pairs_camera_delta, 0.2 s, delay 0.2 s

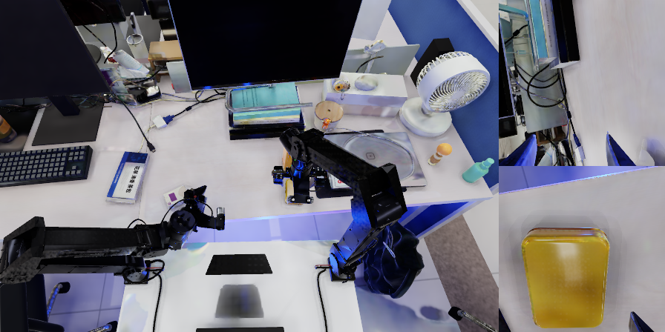R 154 62 954, 2 52 86, -100 -5 5, 82. L -139 85 891, 32 -59 74, -8 76 65, 46. Camera 914, -2 -51 -86

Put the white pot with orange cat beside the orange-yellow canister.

R: position x=+2 y=-6 z=-13 rotation rx=-0.3 ry=+0.1 rz=-0.1 grip=-1 | L: position x=-1 y=+0 z=+1 rotation rx=+0.0 ry=-0.2 rz=-0.3 grip=-1
